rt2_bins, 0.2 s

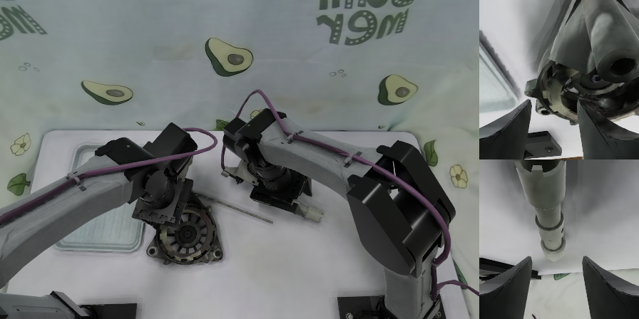R 231 -146 44, -16 -31 -94, 89 -46 0, 48. L 193 150 58, 1 -1 -100, -28 -96 1, 44. Camera 52 -5 728, 38 -1 -92, -3 -100 0

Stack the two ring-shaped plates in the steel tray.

0 128 128 128 128 128 128 116 128 128 128 128 129 128 130
